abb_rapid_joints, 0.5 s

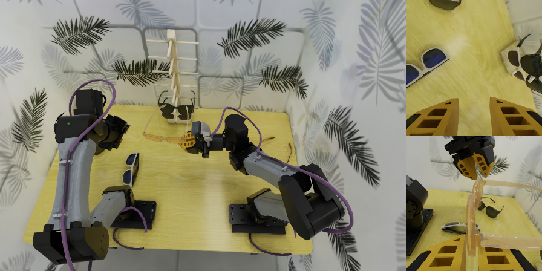R joints 30 66 21 35 -58 -16, 178 34 209, 2 100 -9, 99 -1 13, 7. L joints 8 51 60 -71 8 -56, 196 233 220, 48 -7 -87, 77 -45 46, 25. Camera -195 -49 871, 52 2 -86, 4 -100 0
T_ROB_R: MoveAbsJ [29.9,66.3,20.8,35.5,-58.4,-16.1], vmax, fine, tool0;
T_ROB_R: g_MoveTo 6.7;
T_ROB_L: MoveAbsJ [7.8,50.5,59.8,-71.5,8.2,-55.9], vmax, fine, tool0;
T_ROB_L: g_MoveTo 25.3;

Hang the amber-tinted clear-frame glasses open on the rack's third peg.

T_ROB_R: MoveAbsJ [21.3,84.7,36.4,48.5,-73.9,-12.5], vmax, fine, tool0;
T_ROB_R: g_MoveTo 0.0;
T_ROB_L: MoveAbsJ [7.8,50.4,59.8,-71.3,8.3,-55.9], vmax, fine, tool0;
T_ROB_L: g_MoveTo 25.8;
